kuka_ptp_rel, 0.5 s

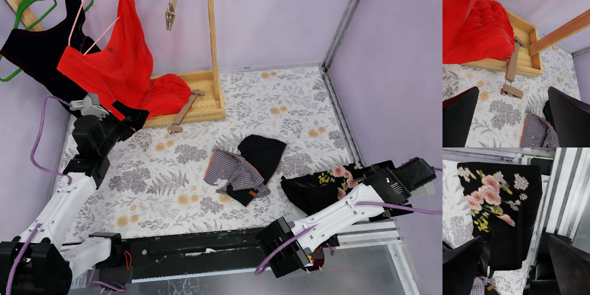R joints -69 46 52 -65 -3 16, 79 -458 168, 25 -46 -85, -97 -15 -21, 85. L joints -8 66 43 8 8 -40, 374 208 225, 93 -26 -26, -3 -77 63, 86. Camera -131 -41 898, 48 -2 -88, -8 -100 -2

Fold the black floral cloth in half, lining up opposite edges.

R: PTP_REL {A1 -0.17, A2 -0.09, A3 -0.02, A4 -0.08, A5 -0.28, A6 -0.30}
R: GRIP(86.2)
